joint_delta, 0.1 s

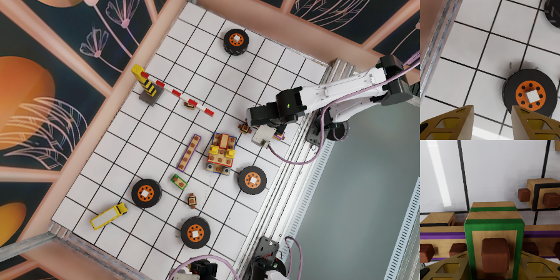R joints 35 87 61 -63 1 -53, 209 -163 90, 2 -2 -100, 100 -3 2, 31. L joints 18 55 51 -52 1 1, 238 382 183, 54 17 -83, 30 -95 0, 27. Camera 302 123 924, 8 -16 -98, -89 -46 0

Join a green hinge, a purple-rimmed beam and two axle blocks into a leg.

R502492497511492488487 L500500500500500500501
